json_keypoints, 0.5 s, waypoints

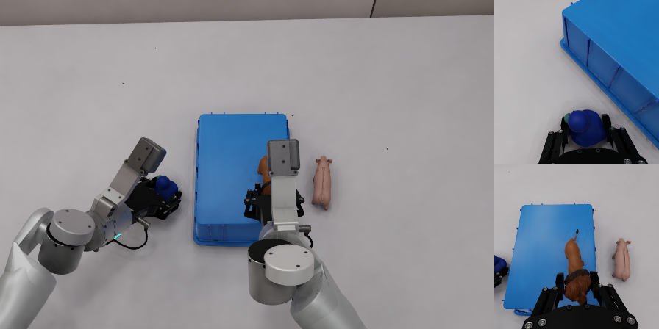R 517 -41 143, 77 3 -64, 2 -100 -1, 33. L 577 141 19, 60 -44 -67, -60 -80 0, 42. Camera 106 7 1078, 44 -1 -90, -3 -100 0
{"right": {"points": [425.0, -44.5, 220.4, 516.3, -14.7, 143.7, 517.6, -68.2, 143.1]}, "left": {"points": [505.1, 193.7, 99.3, 558.4, 115.8, 19.0, 595.3, 165.3, 19.2]}}

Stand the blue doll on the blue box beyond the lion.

{"right": {"points": [426.6, -44.5, 202.5, 517.8, -22.6, 125.3, 518.8, -61.3, 125.2]}, "left": {"points": [505.1, 193.9, 99.1, 563.6, 122.7, 19.1, 590.1, 158.3, 19.1]}}
